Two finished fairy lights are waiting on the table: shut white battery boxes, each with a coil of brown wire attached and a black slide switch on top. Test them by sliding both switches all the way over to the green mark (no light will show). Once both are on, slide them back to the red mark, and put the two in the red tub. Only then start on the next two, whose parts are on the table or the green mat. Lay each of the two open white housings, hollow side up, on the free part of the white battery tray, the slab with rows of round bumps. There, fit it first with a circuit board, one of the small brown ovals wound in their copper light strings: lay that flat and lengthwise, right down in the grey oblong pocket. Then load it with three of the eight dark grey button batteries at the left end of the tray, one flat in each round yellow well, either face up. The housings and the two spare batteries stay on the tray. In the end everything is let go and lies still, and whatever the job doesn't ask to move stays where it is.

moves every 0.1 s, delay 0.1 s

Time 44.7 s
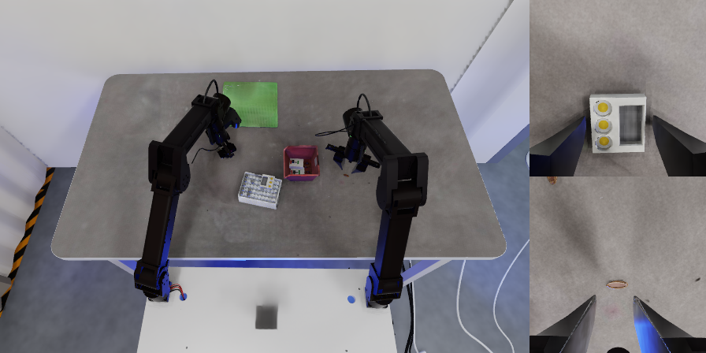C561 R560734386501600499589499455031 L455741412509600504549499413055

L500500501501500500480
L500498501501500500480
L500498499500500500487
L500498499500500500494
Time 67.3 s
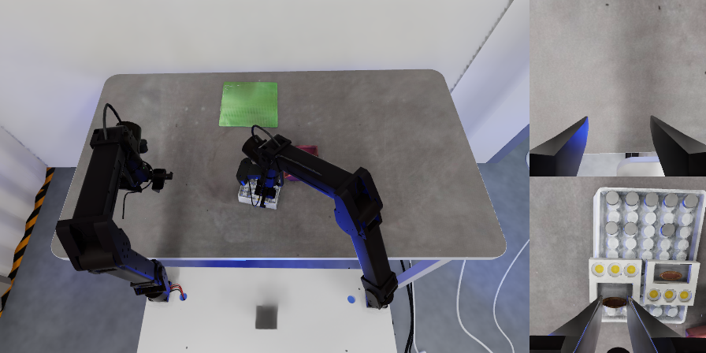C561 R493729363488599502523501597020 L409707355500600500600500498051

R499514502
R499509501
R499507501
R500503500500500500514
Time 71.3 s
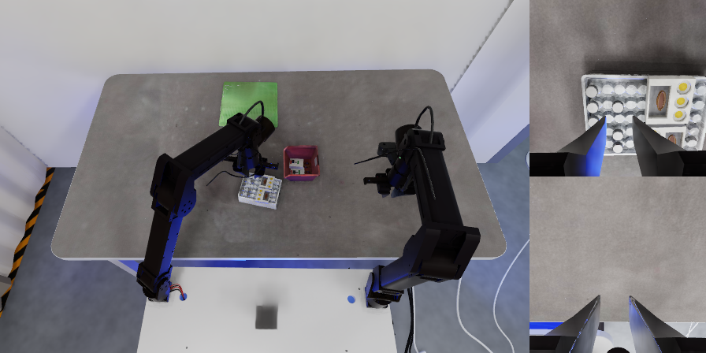C561 R579708350500600499600500498024 L481727377501600500597499477021

R501498499 L498503501
R501498499 L498503500
R501498499 L498504500
L498503500
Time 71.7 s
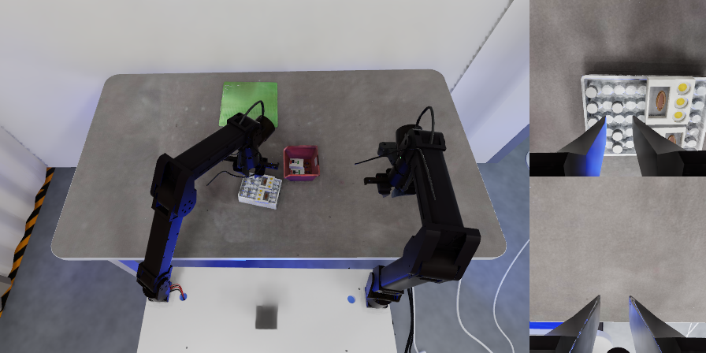C561 R579708350500600500600500498024 L481727377501600500597499477021

L499502500
hold
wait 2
L500503500
L500506500
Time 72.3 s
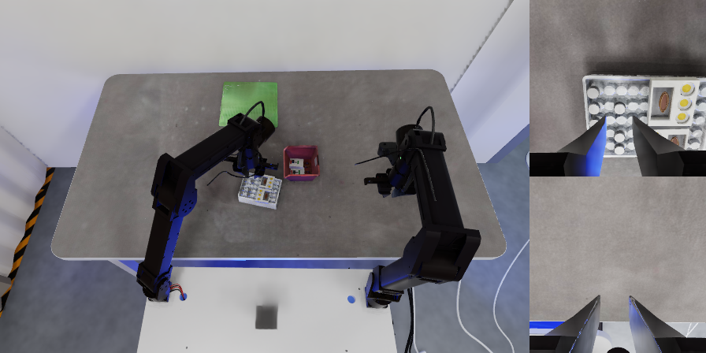C561 R579707350500600500600500499024 L481728377500600500597500478021

L500508500
L501508501
L501507501
L501507501
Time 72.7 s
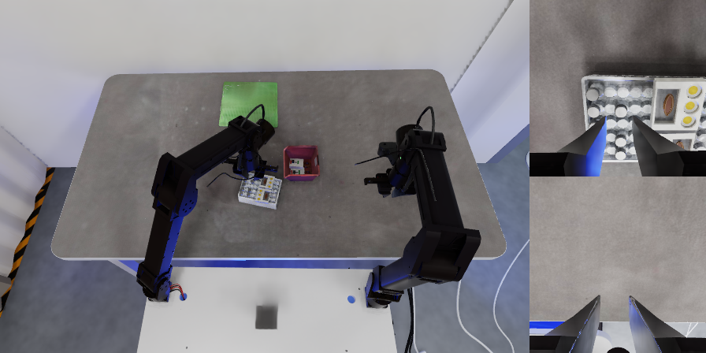C561 R579707350500600500600500499024 L480731377499600499597500478021

L501507501
L501508501
L501507501
L501506501
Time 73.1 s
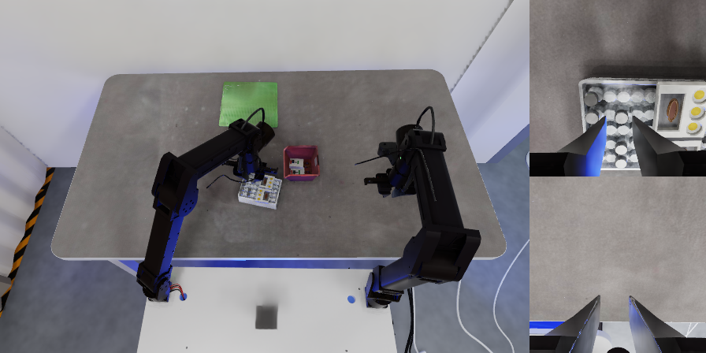C561 R579707350500600500600500499024 L480734377499600499597500478021

L501504501
L501504501
L501504501
L501504501
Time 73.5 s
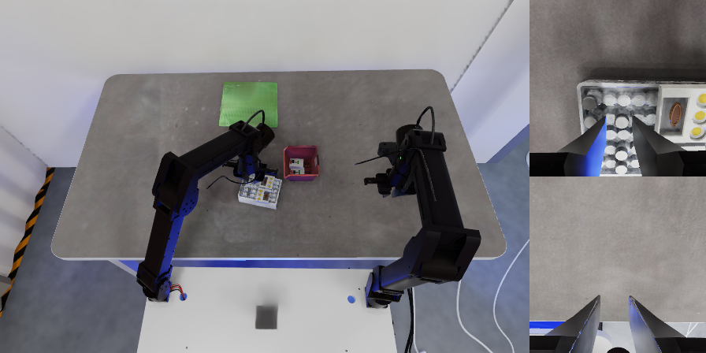C561 R579707350500600500600500499024 L480735377499600499597500478021

L500500500
hold
hold
hold
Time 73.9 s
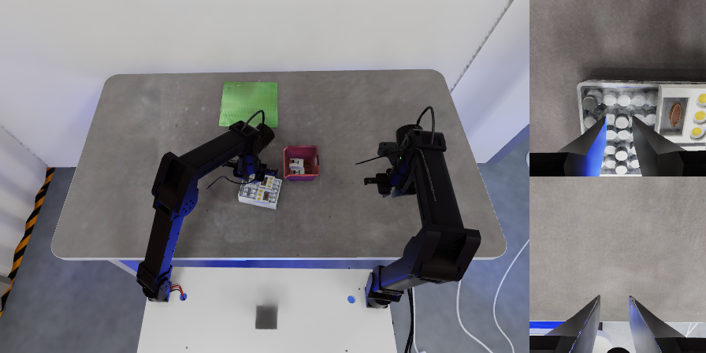C561 R579707350500600500600500499024 L480735377500600500597500478021

L500501500500500500486
L500500500500500500486
L501500500499500500493
hold
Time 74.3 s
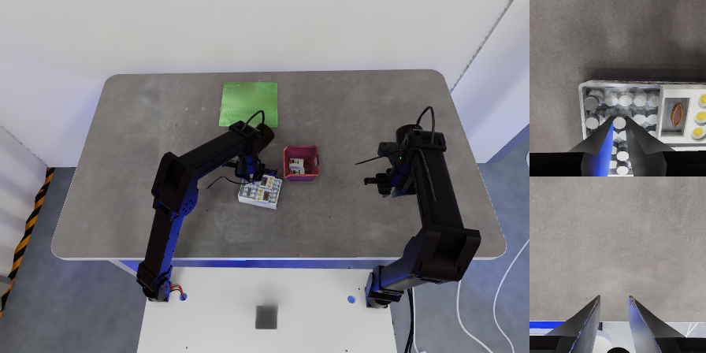C561 R579707350500600500600500499024 L480735377499600500597501478010

hold
hold
hold
L500495500
L500490499
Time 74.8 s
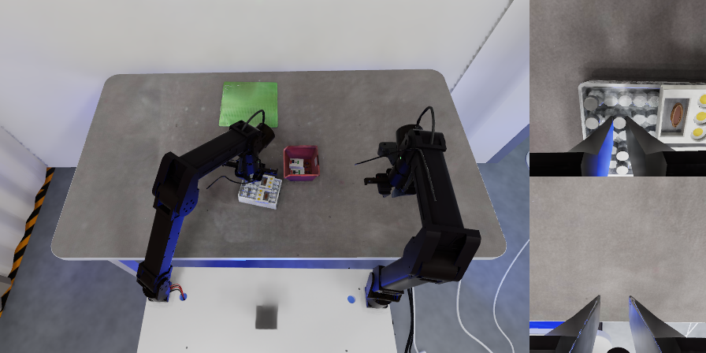C561 R579707350500600500600500499024 L480735377499600499597501478010

L507484501
L514480502
L532487503501501500500
L543496503500502501500
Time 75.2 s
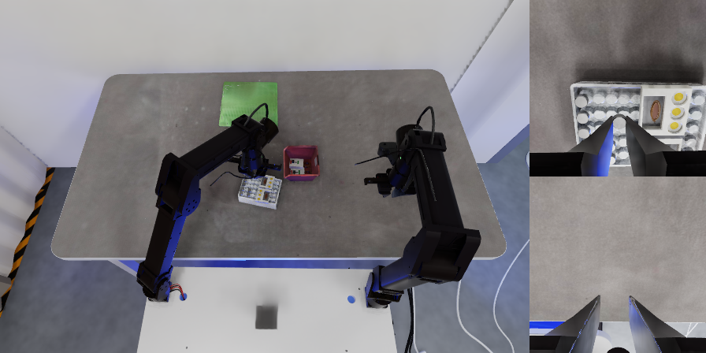C561 R579707350500600500600500499024 L485729378500600500597500478010

L535505501
L519509499
L505505500
L500501502
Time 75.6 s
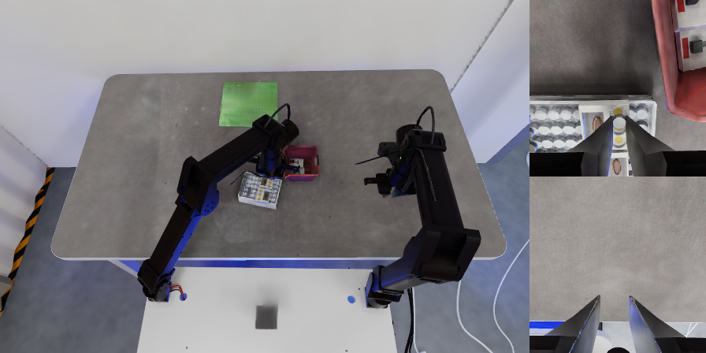C561 R579707350500600500600500499024 L497732378500600499597500476010

L499498501
hold
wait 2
L498501500
L498504500
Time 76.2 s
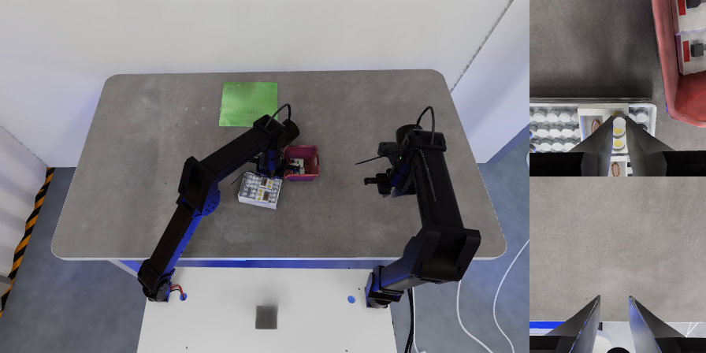C561 R579707350500600500600500499024 L497732378499600499597500476010

L498504500
L500503501
L500501501500499500510
L500500501500499500510
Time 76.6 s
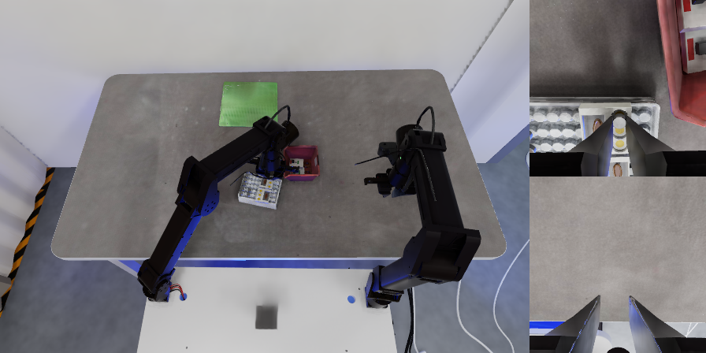C561 R579707350500600500600500499024 L497733378499600499597500476011

L499495501500499500508
L499491501
L486492500
L473496500
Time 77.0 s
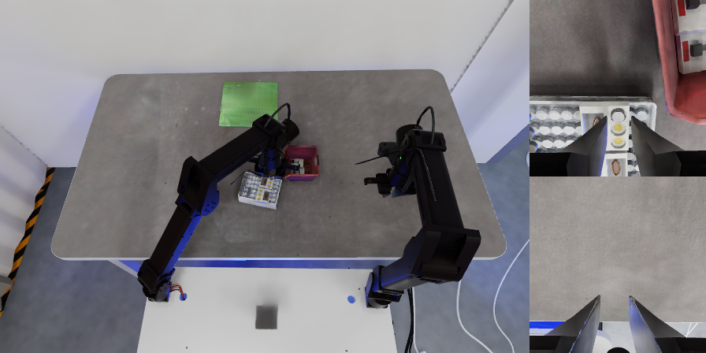C561 R579707350500600500600500499024 L496731378500600499597500477020

L458498501
L450498504
L459499504
L473499504502502498500
